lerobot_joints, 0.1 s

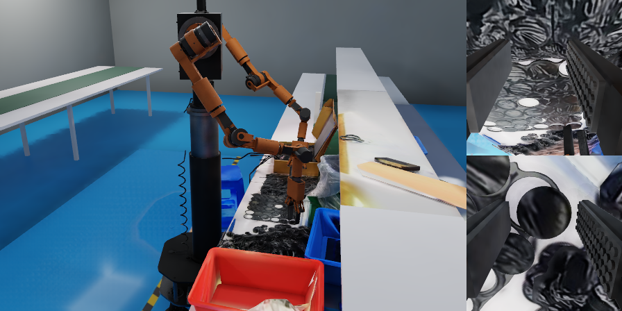R joints 124 -79 -118 -48 24 76 -14, 402 -292 21, -1 0 -100, 44 -90 0, 44. L joints -127 -108 128 -14 -50 54 -78, 451 41 77, -19 -46 -87, 92 -39 1, 37. Torso joints 192. Base. Camera 128 -1903 909, 0 94 -34, 100 0 0
{"right_j1.pos": 123.5, "right_j2.pos": -79.2, "right_j3.pos": -117.5, "right_j4.pos": -47.5, "right_j5.pos": 24.1, "right_j6.pos": 76.4, "right_j7.pos": -13.7, "right_grip.pos": 61, "left_j1.pos": -127.2, "left_j2.pos": -108.1, "left_j3.pos": 128.5, "left_j4.pos": -13.7, "left_j5.pos": -50.0, "left_j6.pos": 54.1, "left_j7.pos": -78.1, "left_grip.pos": 51, "t1.pos": 191.9, "forward.pos": 0.0, "left.pos": 0.0, "turn_left.pos": 0.0}

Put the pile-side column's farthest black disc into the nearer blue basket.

{"right_j1.pos": 123.5, "right_j2.pos": -79.2, "right_j3.pos": -117.6, "right_j4.pos": -47.2, "right_j5.pos": 24.1, "right_j6.pos": 76.0, "right_j7.pos": -13.9, "right_grip.pos": 62, "left_j1.pos": -127.2, "left_j2.pos": -108.1, "left_j3.pos": 128.5, "left_j4.pos": -13.7, "left_j5.pos": -50.0, "left_j6.pos": 54.1, "left_j7.pos": -78.1, "left_grip.pos": 52, "t1.pos": 191.9, "forward.pos": 0.0, "left.pos": 0.0, "turn_left.pos": 0.0}
